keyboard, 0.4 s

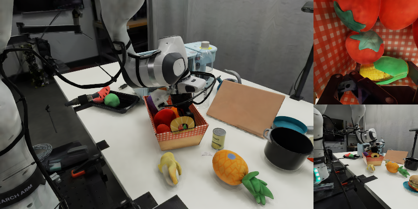R 101 475 620, 20 97 -12, -16 15 97, 83. Camera 497, -2 50 87, 100 4 0

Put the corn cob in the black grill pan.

> a16 r62 x40
